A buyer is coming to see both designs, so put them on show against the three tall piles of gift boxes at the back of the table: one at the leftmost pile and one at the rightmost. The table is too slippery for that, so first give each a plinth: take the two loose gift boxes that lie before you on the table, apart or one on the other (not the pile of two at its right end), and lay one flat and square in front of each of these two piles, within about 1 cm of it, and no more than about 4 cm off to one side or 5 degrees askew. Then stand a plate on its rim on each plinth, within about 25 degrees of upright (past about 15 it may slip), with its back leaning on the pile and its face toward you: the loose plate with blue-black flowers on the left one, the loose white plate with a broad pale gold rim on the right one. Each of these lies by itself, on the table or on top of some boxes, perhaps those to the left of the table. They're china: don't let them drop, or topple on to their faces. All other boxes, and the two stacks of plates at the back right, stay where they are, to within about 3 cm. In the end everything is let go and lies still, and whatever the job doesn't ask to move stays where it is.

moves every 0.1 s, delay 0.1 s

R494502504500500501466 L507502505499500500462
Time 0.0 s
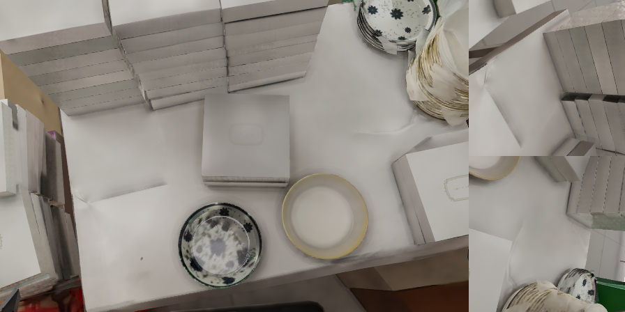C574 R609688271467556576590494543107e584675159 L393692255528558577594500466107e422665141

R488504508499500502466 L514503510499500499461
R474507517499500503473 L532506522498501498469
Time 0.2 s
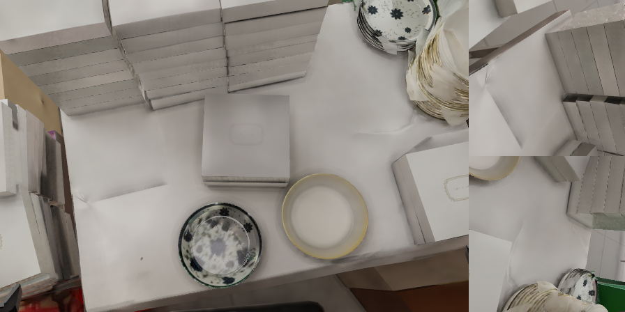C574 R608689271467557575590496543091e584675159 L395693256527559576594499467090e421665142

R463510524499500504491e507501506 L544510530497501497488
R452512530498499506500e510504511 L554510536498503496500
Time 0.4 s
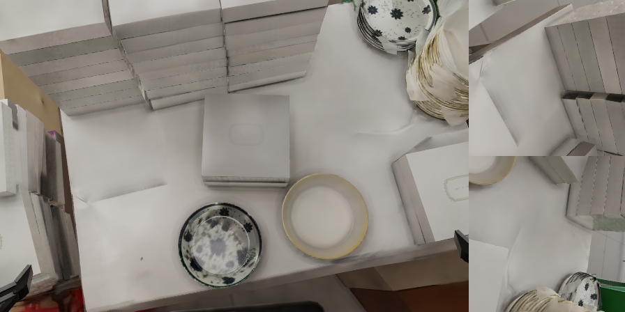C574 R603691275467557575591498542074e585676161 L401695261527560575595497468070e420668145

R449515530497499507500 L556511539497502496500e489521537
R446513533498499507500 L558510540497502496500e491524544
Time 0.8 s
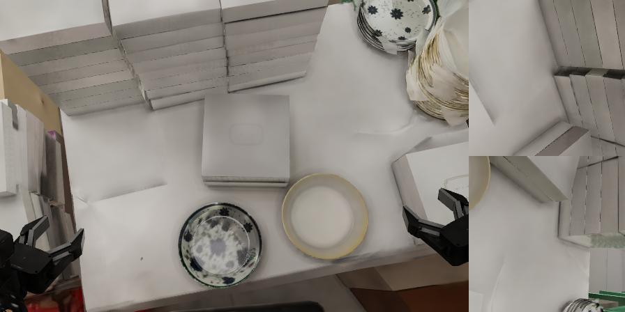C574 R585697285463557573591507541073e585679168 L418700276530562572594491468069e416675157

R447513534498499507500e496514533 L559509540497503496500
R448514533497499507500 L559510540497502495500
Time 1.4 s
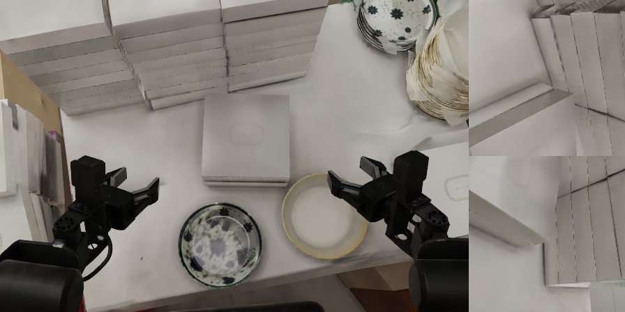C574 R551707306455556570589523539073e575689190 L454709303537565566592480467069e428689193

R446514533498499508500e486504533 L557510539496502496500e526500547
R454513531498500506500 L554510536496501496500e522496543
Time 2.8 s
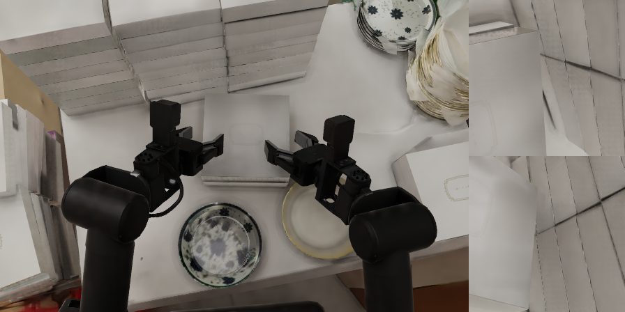C574 R523715322448553567585536537073e565691206 L483715325543567561590471468069e441687218

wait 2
R500504500498499500500 L501504500495500500500
R500508500496499500500 L502507500491500501500
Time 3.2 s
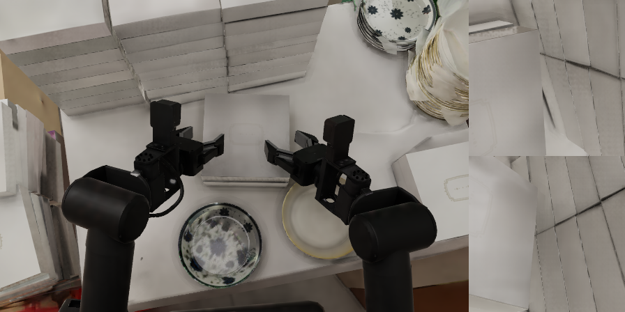C574 R523715322448553567585536537073e565691206 L483715325543567561590471467069e441687218

R501516501492499500500 L503511502483499501500
R501521502490499501500e512496518 L503516502475498502500e518476547
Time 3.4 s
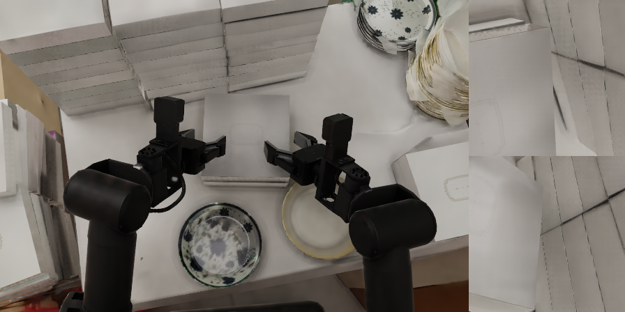C574 R523718322448556564585538536073e566690209 L484719324543574553590469471069e444685223

R499519503492500501500e515496516 L505514504478498501500e510474545
R500519503494500499500 L503513505483499501500
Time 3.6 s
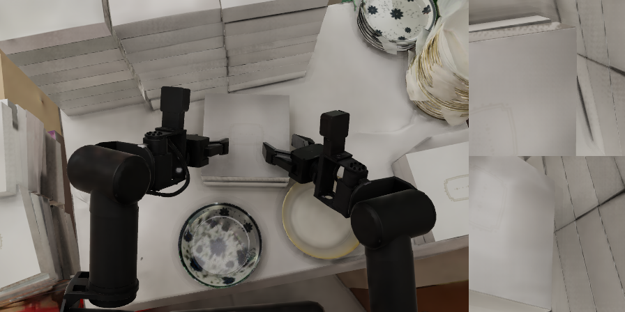C574 R523722322447560560585541534073e568690212 L485722324541582539591465478069e447681232

R494513501497499500500 L505513501490500500500
R493507500 L507508501496500499500
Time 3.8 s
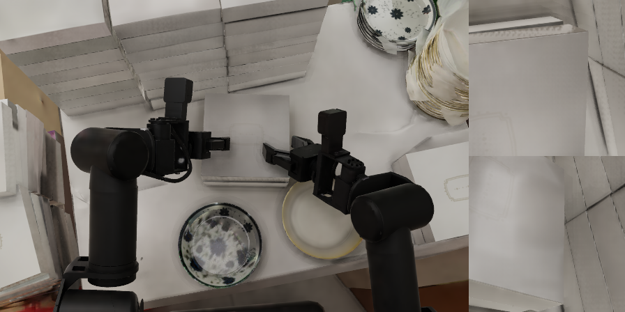C574 R522725323447562558585542533073e569689214 L486725325541586530591463482069e447677238

R491503499500499501500e510498501 L509506498
R490501499500499502500e513498502 L511503498500501499500e493499501
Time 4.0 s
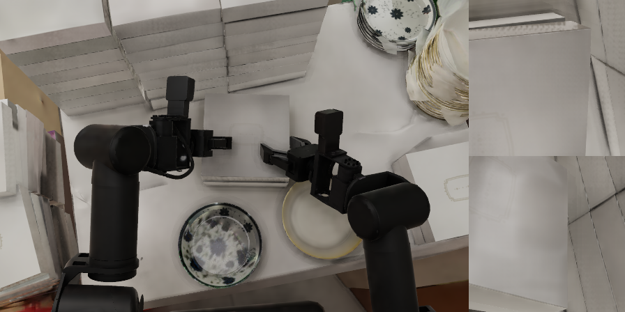C574 R521726323447562557585542533073e569689214 L487727325542586529591462483069e447676240

R492501498 L511500497e491499501
R488498497500498502500 L512499495499502498500
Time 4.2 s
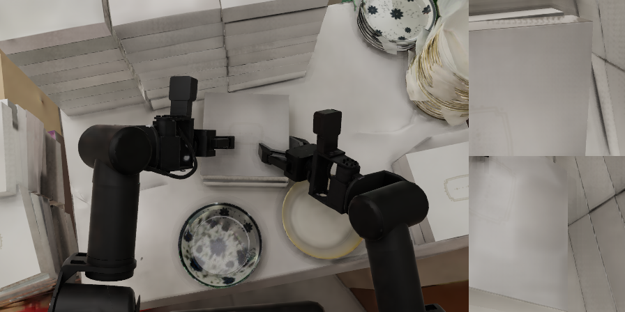C574 R520727323447562558585542533074e572689215 L488727326541586529591462483070e446675240

R488494497500498502500 L513496495499502497500
R487491497500498502500e510497504 L514493495499502497500
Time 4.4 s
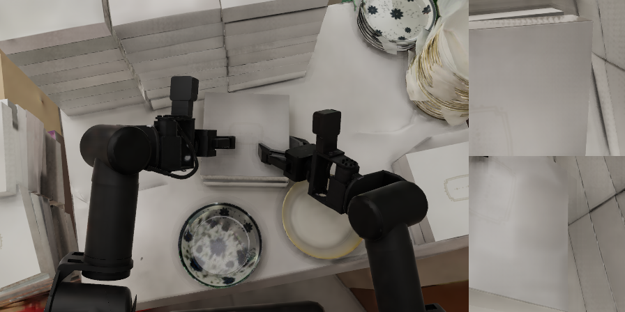C574 R520727323447562558585542533074e572689215 L489727326541586529591463483070e445675240

R487487497500498503500e513497505 L513488495499502497500
R488483498501497503500 L513483497500502496500e495497503
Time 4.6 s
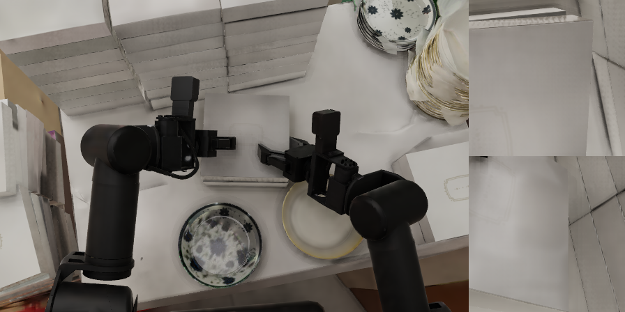C574 R520726323448563558585542532075e574688215 L489727325540587529591463483071e445675240

R488483499501497503500 L513484498500502496500e491497503
R487486498501497503500 L511489497500502497500
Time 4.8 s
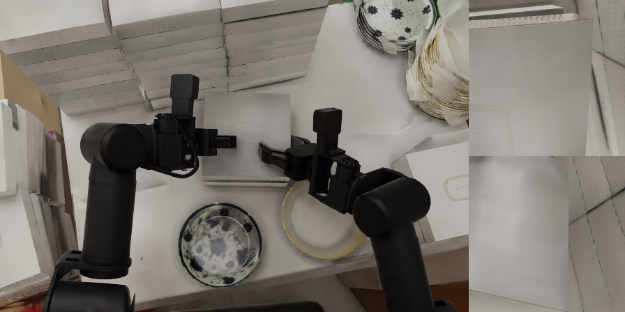C574 R520724323448563557585542532076e576688216 L489724325541587529591462483071e444674241

R488491498501498503500 L512492497500502497500
R488493497500498503500e505499502 L512494497500502496500
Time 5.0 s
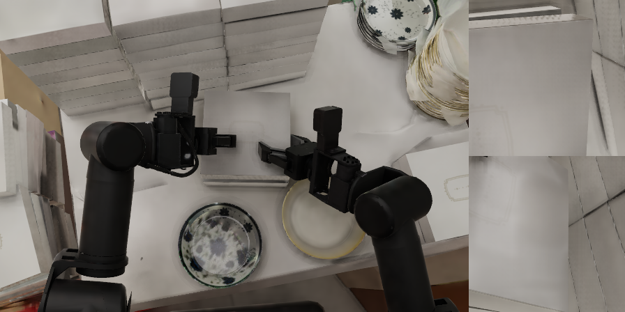C574 R520723323447563557585542532076e576688217 L489723325541587529591463483071e443674241

R488494497500498503500e505498502 L512494497500502496500
R488494498501497503500 L512495496500502496500
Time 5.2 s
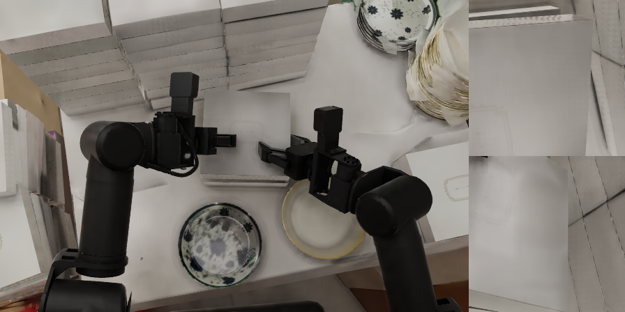C574 R520723323447563557585542532076e577687217 L489723325541587529591463483071e443674241

R488494498501497503500 L512495497500502497500
R488495497500498503500 L512495497500502497500
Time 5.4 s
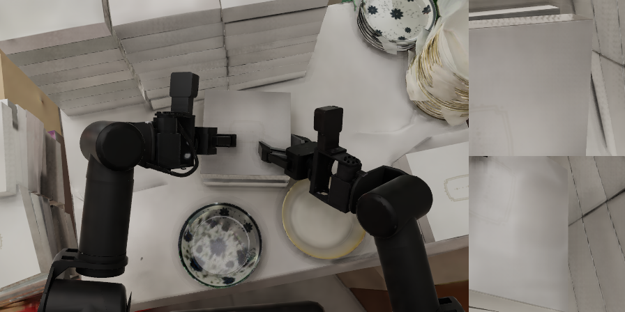C574 R520723323447563557585542532076e577687217 L489723325541587529591463483071e443674241

R487495497500498503500 L512495496500502497500
R487495497500498503500 L512495496500502497500
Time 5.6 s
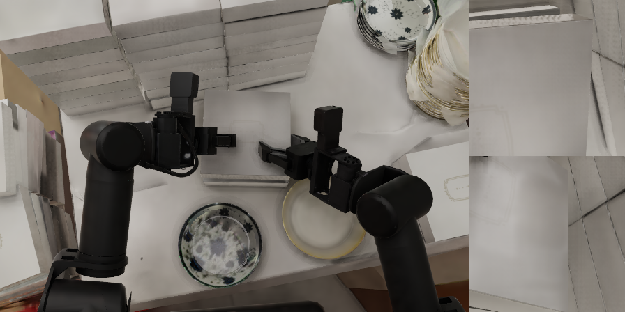C574 R520723323447563557585542532076e578687217 L489723325541587529591463483071e443674241

R488495497500498503500 L512495496500502496500
R488495497500498503500 L512495496500502496500
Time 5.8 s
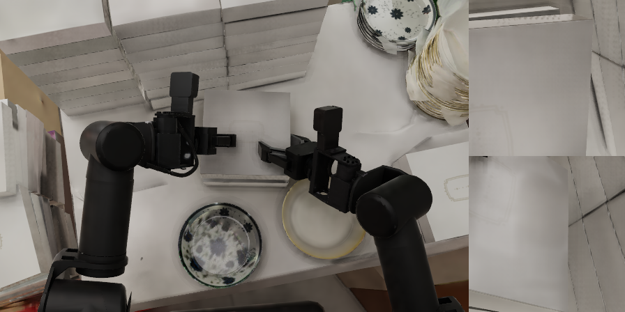C574 R520723323447563557585542532076e577687217 L489723325540587529591463483071e443674241

R488494497501497503500 L512495497500502496500
R488494497501497503500 L512496497500502496500
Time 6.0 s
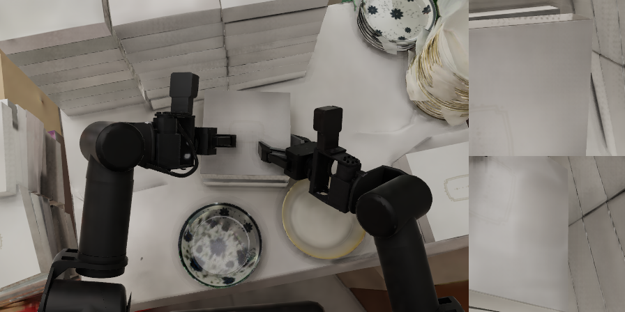C574 R520723323448563557585542532076e577687217 L489723325541587529591463483071e443674241

R488495497500498503500 L512496496500502497500
R487495497500498503500 L512496496499502497500
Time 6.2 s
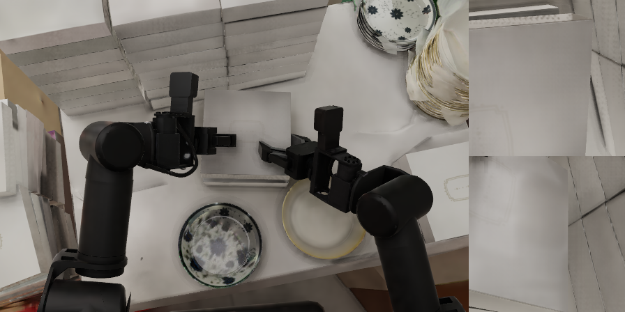C574 R520722323447562557585542532076e578687217 L489722325541586529591462483071e442674241

R488495497500498503500 L512496496499502497500
R488495498500498503500 L512495496500502497500
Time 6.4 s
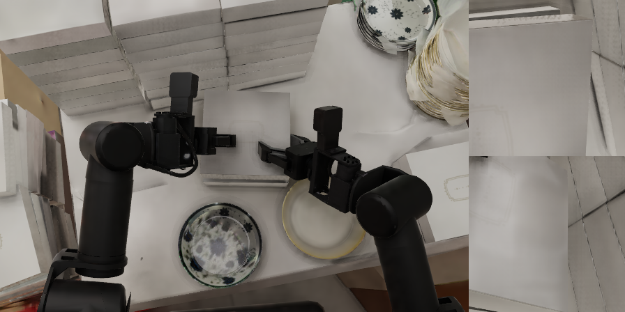C574 R520723323447563557585542532076e577687217 L489723325541587529591463483071e443674241

R488495498501498503500 L512495496500502496500
R489494497501498503500 L513495497500502496500
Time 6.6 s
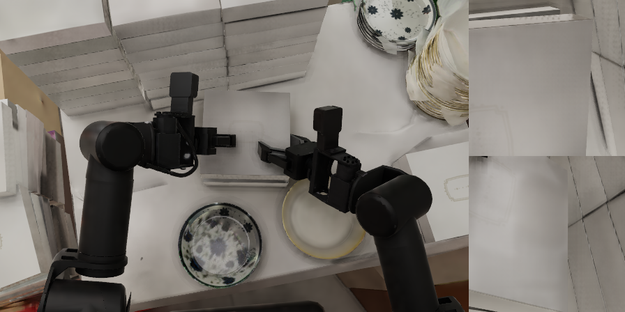C574 R520723323447563557585542532076e577687217 L489723325541587529591463483071e443674241

R488495497500497503500 L512495496500502496500
R488495497500497503500 L512496496500502497500
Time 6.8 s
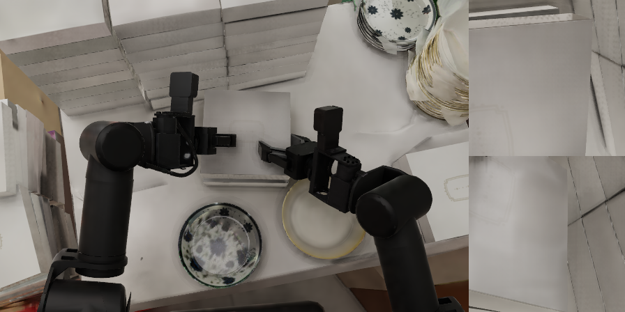C574 R520723323447563558585542532076e577687217 L489722325541587529591463483071e443674241

R488494497500498503500 L512496496500502497500
R488494497500498503500 L512496496499502497500
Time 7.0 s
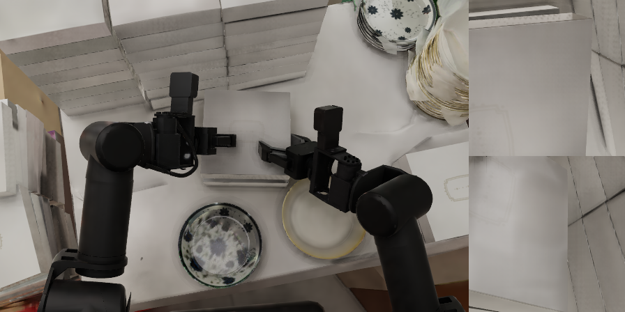C574 R520723323447563557585542532076e577687217 L489722325541586529591463483071e443674241

R488494497501498503500 L512496496499502497500
R488494497501498503500 L512495497500502496500
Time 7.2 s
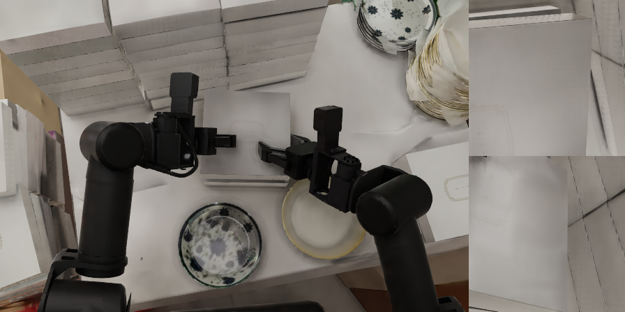C574 R520723323447563557585542532076e577687217 L489723325541587529591463483071e443674241

R488494497501497503500 L512495497500502496500
R488494497500497503500 L512495496500502497500
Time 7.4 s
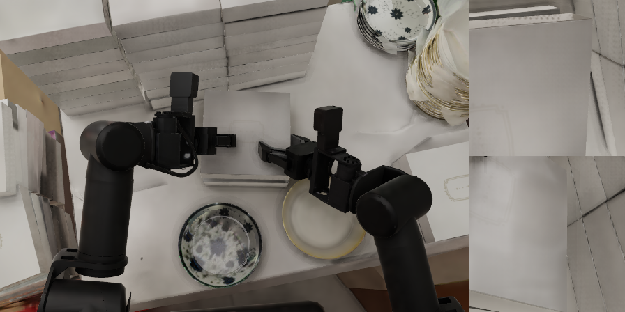C574 R520723323447563557585542532076e577687217 L489723325541587529591463483071e443674241

R488495497500498502500 L512495496500502497500
R488495498501498502500 L512495496500502497500
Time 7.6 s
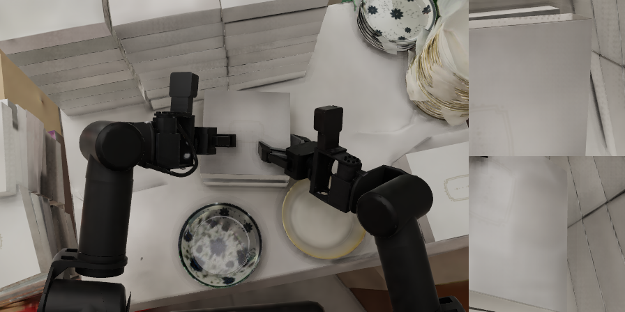C574 R520722323447563557585542532076e578687217 L489723325541587529591463483071e443674241

R488495497501498503500 L512495497500502496500
R488495497500498503500 L512496497500502496500
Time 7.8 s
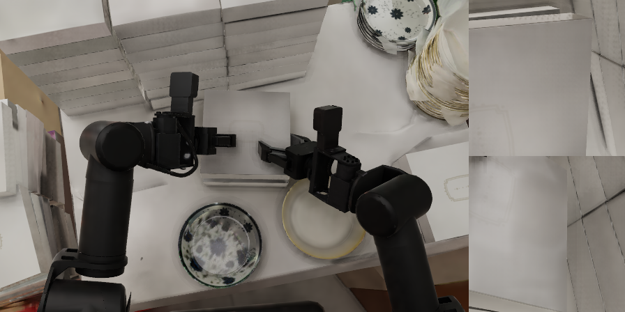C574 R520722323448563558585542532076e577687217 L489722325541587529591463483071e443674241

R488495496500497503500 L512496496500502497500
R488495497500497503500 L512496496499502497500
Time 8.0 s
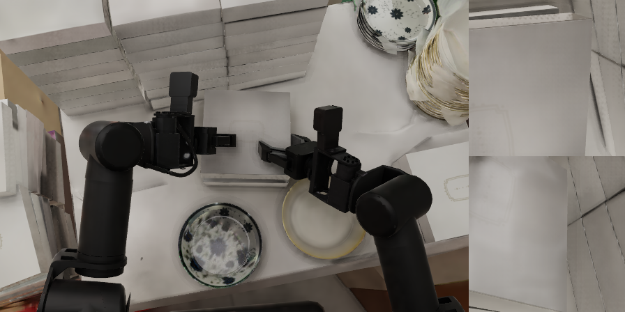C574 R520723323448563558585542532076e577687217 L489722325541586529591462483071e442674241

R488495497500498503500 L512496496499502497500
R488495497501498503500 L512495497500502497500
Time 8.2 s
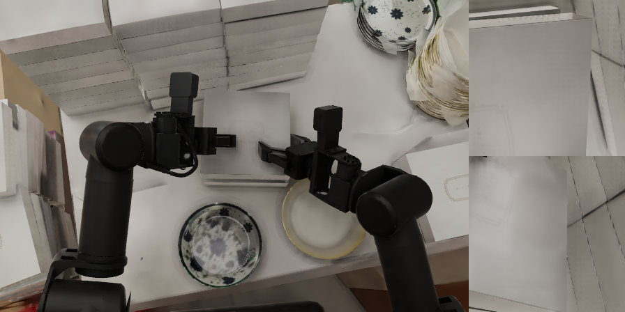C574 R520723323447563557585542532076e577687217 L489723325541587529591463483071e442674241

R488494497501498503500 L512495497500502496500
R488494497500497503500 L512495497500502496500
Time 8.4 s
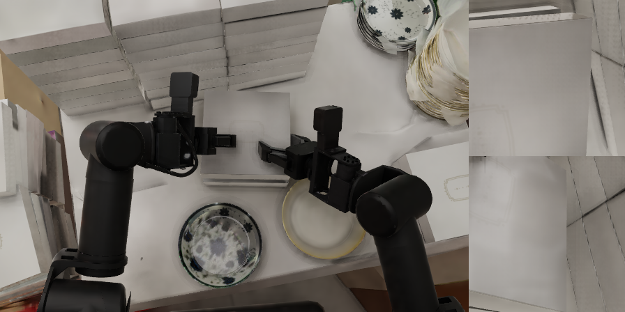C574 R520723323447563558585542532076e577687217 L489723325541587529591463483071e443674241

R488494497500497503500 L512495496500502497500
R488494497501498503500 L512495496500502497500
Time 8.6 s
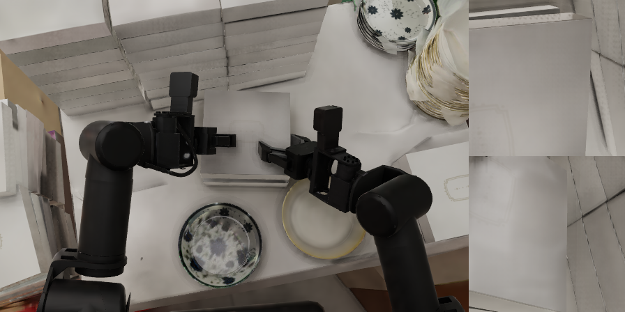C574 R520723323447563557585542532076e577687217 L489723325541587529591462483071e442674241

R488495497500498503500 L512495496500502497500
R488495497500498503500 L512496496500502496500
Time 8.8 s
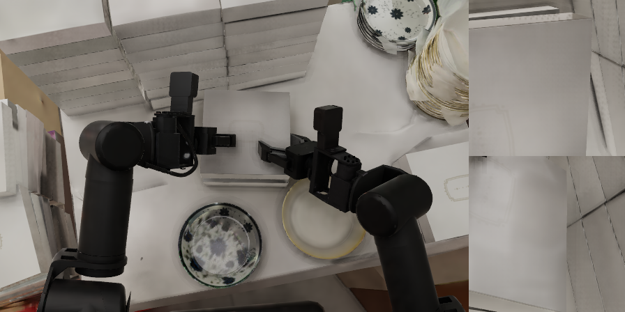C574 R520722323447563557585542532076e577687217 L489723325541587529591463483071e442674241

R488495497500498503500 L513496496500502496500
R488495497501498503500 L512495497500502497500
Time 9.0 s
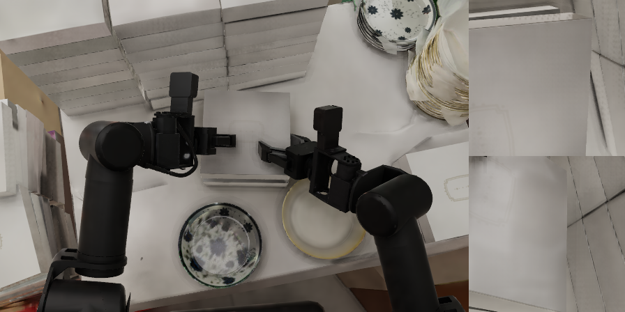C574 R520722323447563557585542532076e577687217 L489723325541587529591463483071e442674241

R488495497501498503500 L512495496500502497500
R488495497500497503500 L512496496500502497500
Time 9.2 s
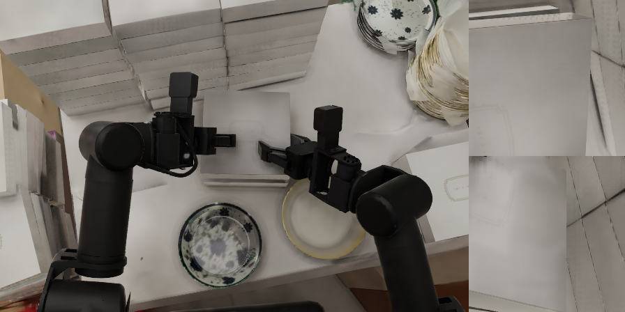C574 R520722323447563558585542532076e577687217 L489723325541586529591463483071e442674241

R488495497500497502500 L513496496500502497500
R488495497500498502500 L513496496499502497500
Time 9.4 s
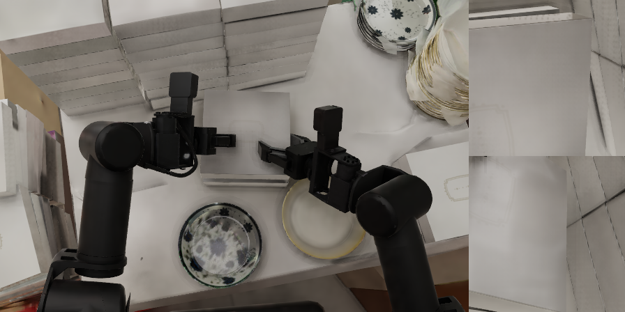C574 R520722323447563557585542532076e577687217 L489723325541586529591463483071e442674241

R488495497500498503500 L512496496499502497500
R488494497501498503500 L512495497500502496500
